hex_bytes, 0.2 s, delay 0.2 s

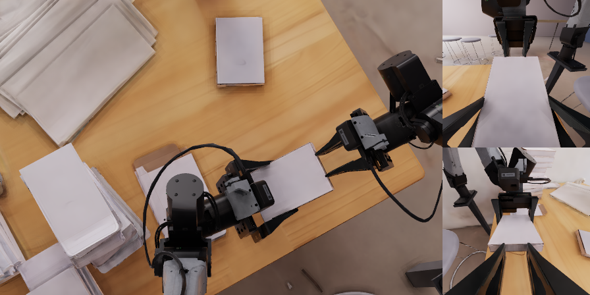R 175 1145 213, -84 39 -39, -41 3 91, 35. L 95 1183 176, 89 23 40, 41 -2 -91, 87. Camera 1264, 0 98 20, 100 0 0

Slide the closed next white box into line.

8118367677F683E7E487780080080080080080027C
